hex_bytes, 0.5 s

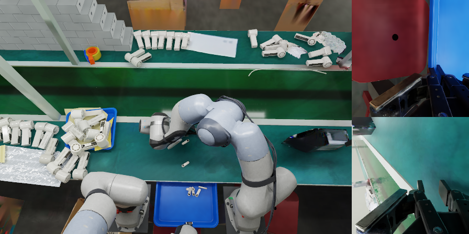R 108 1175 513, 88 46 9, -45 89 -5, 29. L 44 1249 18, -11 84 53, 2 -53 85, 7. Camera 1208, -1 89 46, 100 1 0

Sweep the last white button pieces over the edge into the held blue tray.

8DA85F8357F57EC7FEAB6800800800800800800FFF
